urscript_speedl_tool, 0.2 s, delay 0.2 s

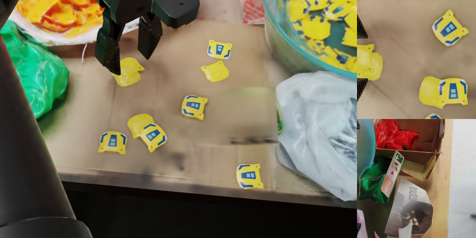R 518 415 516, -30 24 93, 95 -1 31, 108. L -36 671 549, -1 100 1, -79 0 -62, 52. Camera 702, 5 84 54, 100 -6 0

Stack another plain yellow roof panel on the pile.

speedl(in_tool([0.000, 0.000, 0.000, 0.00, 0.00, 0.00]), a=5) # right
rq_move(0) # right
speedl(in_tool([-0.001, 0.001, 0.018, 0.00, 0.00, 0.00]), a=5) # left
rq_move(131) # left
